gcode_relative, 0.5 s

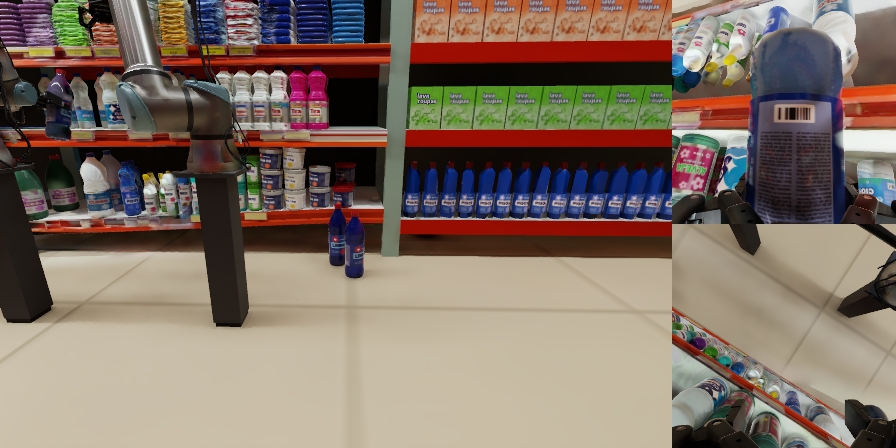R 397 160 912, -1 0 -100, -54 84 0, 88. L 456 446 680, 83 -29 -47, 28 96 -9, 77. Camera -962 -732 644, 95 3 -30, 3 -100 0

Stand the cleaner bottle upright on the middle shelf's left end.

T1 G91 G1 X0.0 Y0.0 Z0.0 A0.0 B0.0 C0.0 S87.1
T2 G91 G1 X27.2 Y0.2 Z1.6 A-0.2 B5.4 C-0.1 S37.1
